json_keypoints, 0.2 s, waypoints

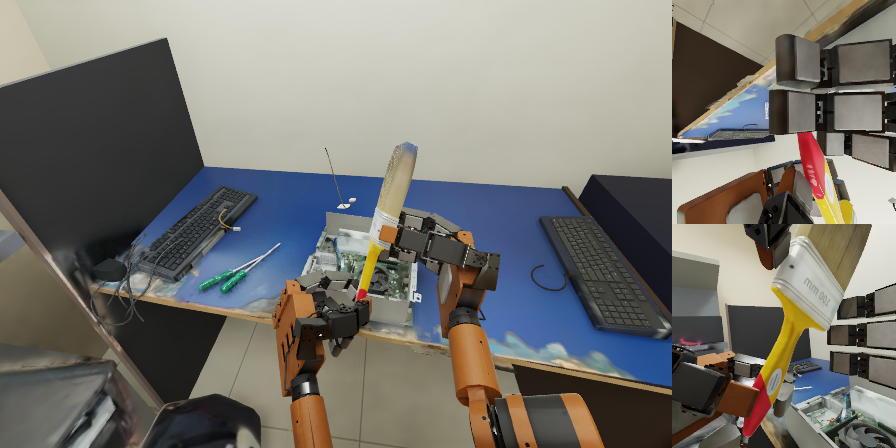R 499 -93 319, 12 97 21, -58 -10 81, 78, tips -130 -40 142, -189 -138 128, -154 -159 129, -129 -184 116. L 452 -59 189, 13 -97 -22, 68 25 -69, 0, tips -138 69 118, -142 112 116, -63 78 83, -42 104 75. Base. Camera 82 -3 679, 78 0 -62, -1 -100 -1
{"right": {"points": [484.0, -209.2, 292.9, 527.2, -87.8, 279.0, 470.4, -98.1, 358.1], "thumb": [-129.9, -40.0, 141.9], "index": [-189.2, -137.7, 128.3], "middle": [-153.9, -158.6, 129.2], "ring": [-129.3, -184.3, 116.3]}, "left": {"points": [436.6, 57.3, 215.4, 459.0, -56.1, 181.7, 445.5, -61.2, 195.5], "thumb": [-138.0, 69.4, 117.9], "index": [-142.1, 111.8, 116.0], "middle": [-62.9, 78.4, 83.3], "ring": [-42.2, 103.6, 74.5]}, "base": [0.0, 0.0, 0.000]}

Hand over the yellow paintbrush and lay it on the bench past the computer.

{"right": {"points": [485.0, -207.9, 295.4, 524.5, -87.1, 284.9, 474.2, -95.2, 354.1], "thumb": [-128.2, -39.4, 142.7], "index": [-187.7, -136.7, 129.0], "middle": [-150.9, -155.9, 128.8], "ring": [-114.2, -171.1, 117.4]}, "left": {"points": [436.7, 57.4, 216.9, 459.3, -55.9, 183.1, 445.7, -61.0, 196.9], "index": [-142.1, 111.9, 116.3], "middle": [-63.1, 78.8, 84.0], "ring": [-42.2, 103.6, 74.6]}}
